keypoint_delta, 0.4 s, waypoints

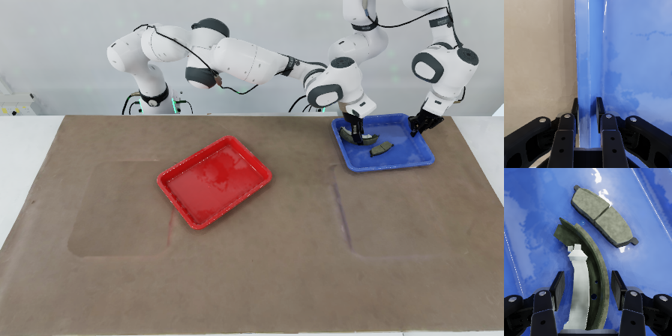R 441 870 778, 44 89 -11, -25 0 -97, 56. L 669 871 809, 0 100 0, -99 0 -13, 21. Camera 897, 2 81 58, 100 -2 0

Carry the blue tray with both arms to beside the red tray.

R488441489507498498461518509 L500500500521500503479500497
